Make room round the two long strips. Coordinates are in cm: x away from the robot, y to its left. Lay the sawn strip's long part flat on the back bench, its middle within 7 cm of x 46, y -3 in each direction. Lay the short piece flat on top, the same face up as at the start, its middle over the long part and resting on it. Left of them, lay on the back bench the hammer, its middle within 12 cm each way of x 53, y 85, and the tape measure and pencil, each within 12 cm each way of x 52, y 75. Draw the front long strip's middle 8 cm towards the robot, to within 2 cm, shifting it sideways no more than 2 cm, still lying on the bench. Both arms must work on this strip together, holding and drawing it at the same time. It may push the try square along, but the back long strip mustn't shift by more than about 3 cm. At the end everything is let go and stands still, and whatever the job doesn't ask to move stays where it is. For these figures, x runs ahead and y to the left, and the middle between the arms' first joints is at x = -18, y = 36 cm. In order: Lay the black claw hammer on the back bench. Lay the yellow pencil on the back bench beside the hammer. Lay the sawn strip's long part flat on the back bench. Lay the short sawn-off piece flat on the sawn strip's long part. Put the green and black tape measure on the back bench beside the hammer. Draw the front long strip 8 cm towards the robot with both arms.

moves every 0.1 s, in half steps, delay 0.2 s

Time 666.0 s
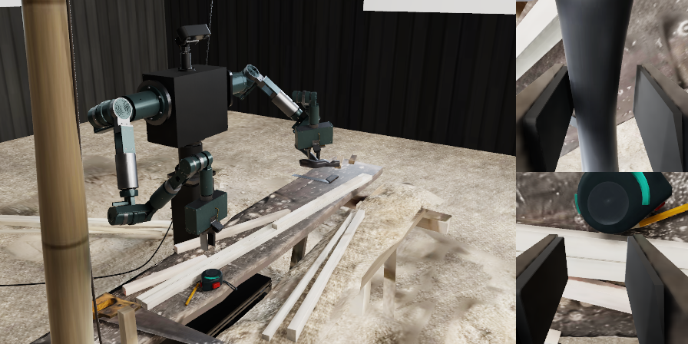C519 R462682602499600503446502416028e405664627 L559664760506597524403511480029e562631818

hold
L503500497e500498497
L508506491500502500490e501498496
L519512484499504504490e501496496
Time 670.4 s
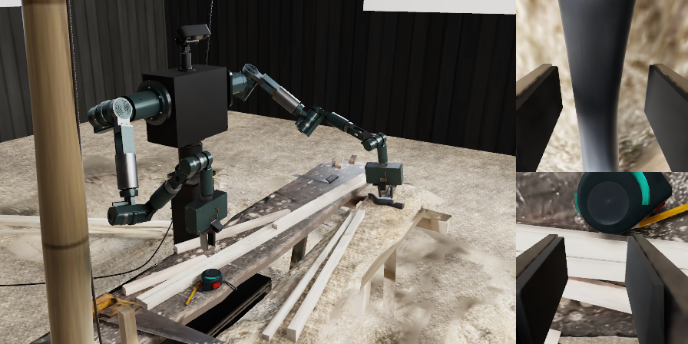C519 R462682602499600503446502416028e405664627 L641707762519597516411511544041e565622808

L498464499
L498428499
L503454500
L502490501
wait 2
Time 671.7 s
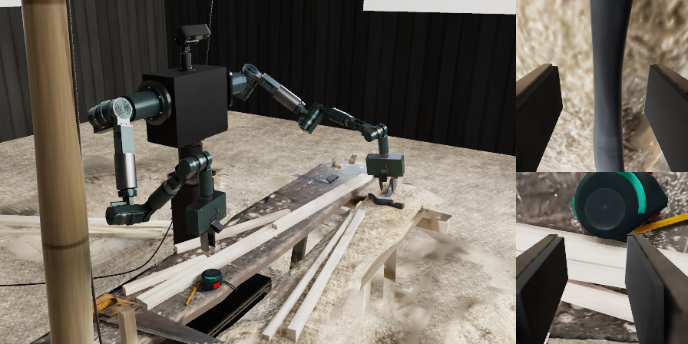C519 R463682600500600501458501409028e403664624 L641697762520597516411511544041e566620810

R499510470497454500500e473488464
R497514469496450502500e470484461
R496514468494444500500e464482459
R493514468496442502500e462480458
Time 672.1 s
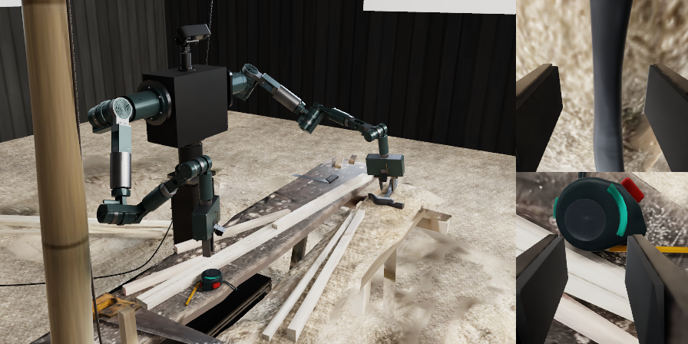C519 R463684595501600499488499401028e398662618 L641697762520597516411511544041e566620810

R489516467497442503500e461476456
R487516466497440503500e458472457
R483516465497440503500e458470457
R480516465499442504500e457468458
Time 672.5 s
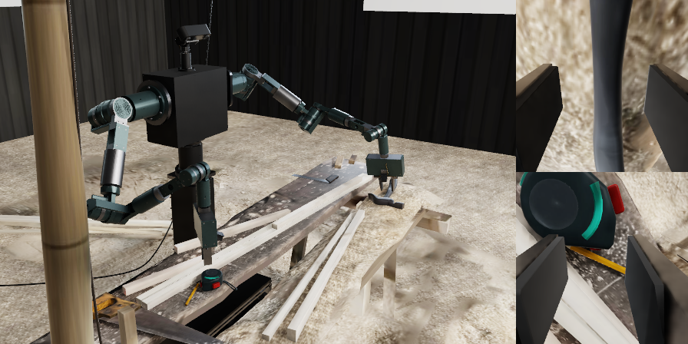C519 R462688587501600496540496408028e389656608 L641697762520597516411511544041e566620810

R479516466499444504500e460466461
R477514468500446503500e459466465
R473512470502450504500e460466466
R472510468500454503500e460464469
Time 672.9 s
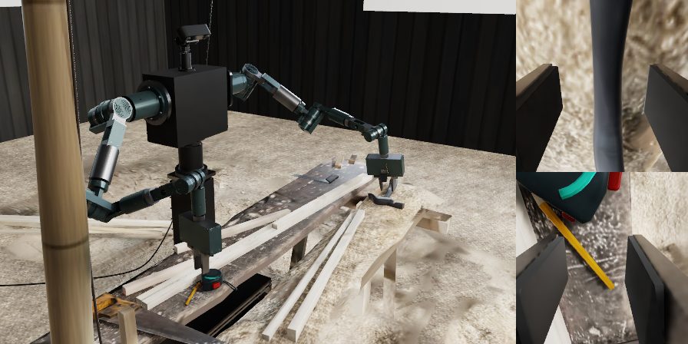C519 R459691581501600497572497431028e381650601 L641697762520597516411511544041e566620810

R473510470502458501500e465466473
R475508474502464501500e468468476
R475506477502468501500e473470480
R478504479502472501500e479474485
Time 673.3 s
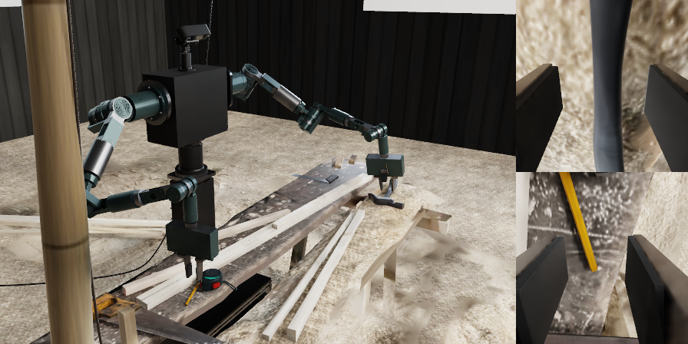C519 R454693575501600499592499460028e373643595 L641697762520597516411511544041e566620810

R483504483502480501500e485480487
R488502487502486501500e489484491
R494500492500492500500e494490495
Re498496499
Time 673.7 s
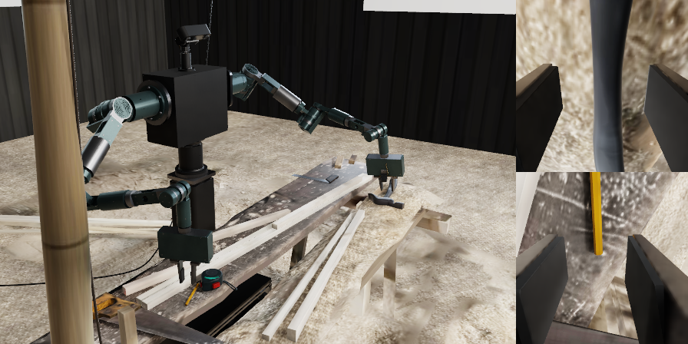C519 R450694571500600500598500480028e369638591 L641697762520597516411511544041e566620810

hold
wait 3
R503532500e502510507
R504588501e503530521
R500598506e502534525
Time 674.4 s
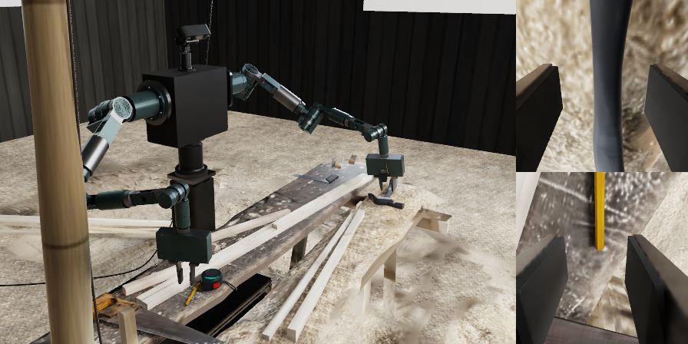C519 R450695570501600500598499481028e368638591 L641697762520597516411511544041e566620810

R498550509e502518513
R498510506
hold
hold
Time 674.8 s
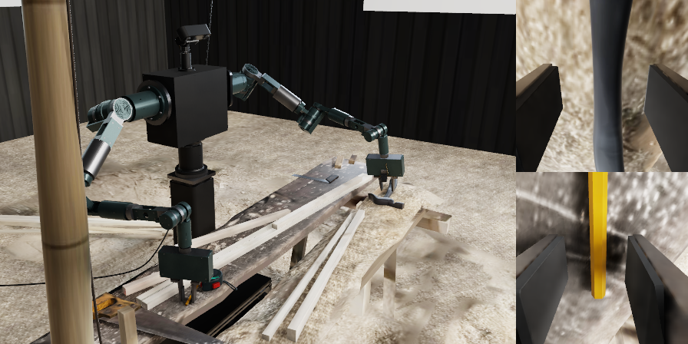C519 R450710572500600501598500481028e368642595 L641697762520597516411511544041e566620810

hold
R500502500
R501504498
R500504500
R500504500
R500506500
R500506500
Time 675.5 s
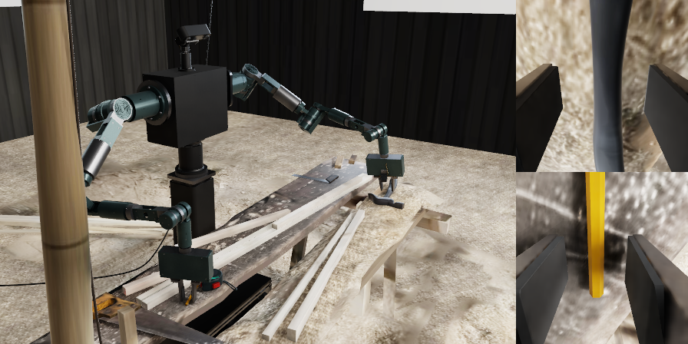C519 R450710571500600500598500481028e368642595 L641697762520597516411511544041e566620810

R500504500
R500504500
R499506502
R499506502
